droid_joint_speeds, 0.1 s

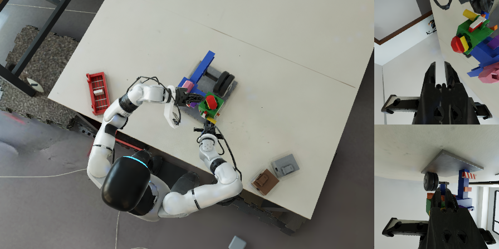R joints -92 -64 124 -18 -73 18 29, 357 -118 94, 78 25 -58, -32 95 -3, 10. L joints -82 27 -31 27 34 -41 -50, 374 -67 279, 43 -80 -41, 19 52 -83, 20. Camera 27 -169 1398, 21 9 -97, 41 -91 0

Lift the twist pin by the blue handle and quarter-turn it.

[0.12, 0.36, -0.18, -0.16, 0.18, 0.37, 0.87, 1.00, 0.00, 0.00, 0.00, 0.00, 0.00, 0.00, 0.00, 0.76]
